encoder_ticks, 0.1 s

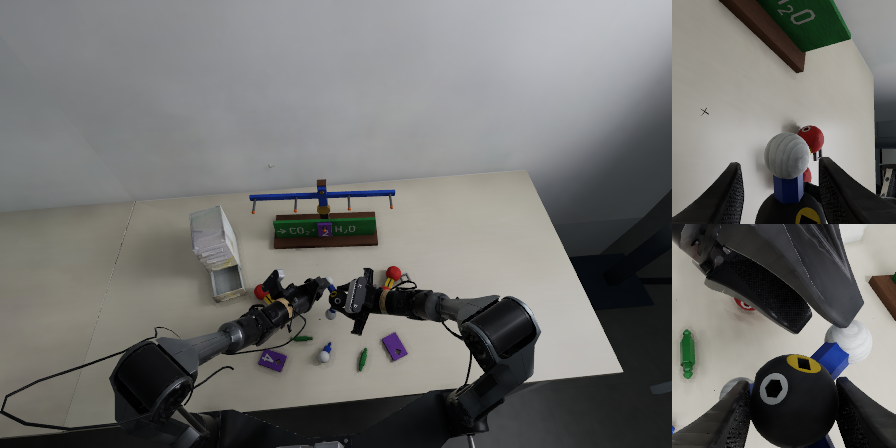R joints 25 97 -30 -60 -38 17, 271 -43 109, 36 76 -54, 93 -31 18, 49. L joints -43 99 -37 12 -23 -84, 300 8 125, 59 -60 -54, 15 -58 80, 43. Camera -87 -25 983, 56 -3 -83, -9 -100 -3
2329,3154,1704,1362,1613,2244,49,1564,3171,1628,2187,1790,1088,43

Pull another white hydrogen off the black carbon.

2329,3154,1704,1362,1613,2244,5,1554,3203,1607,2146,1769,1123,44
